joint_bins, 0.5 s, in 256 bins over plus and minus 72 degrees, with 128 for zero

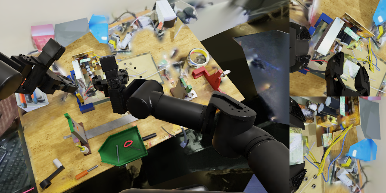R joints -55 -4 76 -62 -81 12 -49, 624 81 57, 78 13 -61, 12 -99 -6, 66. L joints 83 134 71 -83 72 44 -22, 565 216 121, 26 -33 -91, -79 -61 -1, 0. Camera 157 24 823, 40 -9 -91, -21 -98 0

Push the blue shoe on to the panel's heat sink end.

129 128 128 127 129 127 128 255 132 127 128 126 129 126 133 0
